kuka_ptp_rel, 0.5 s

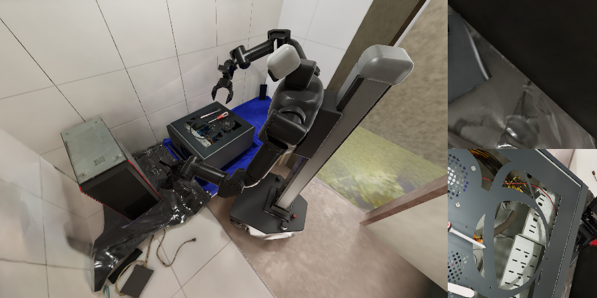R joints 57 -125 -48 -100 -66 10 50, 468 -138 317, 0 67 -74, 100 -1 0, 92. L joints -20 24 -5 -76 35 45 23, 589 419 23, 65 26 -71, 27 -96 -11, 78. Camera 15 706 944, 29 -58 -76, -89 -45 1

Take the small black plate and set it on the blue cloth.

R: GRIP(92.0)
L: PTP_REL {A1 -6.49, A2 -12.38, A3 13.07, A4 7.82, A5 2.95, A6 -3.22, A7 19.78}
L: GRIP(92.1)
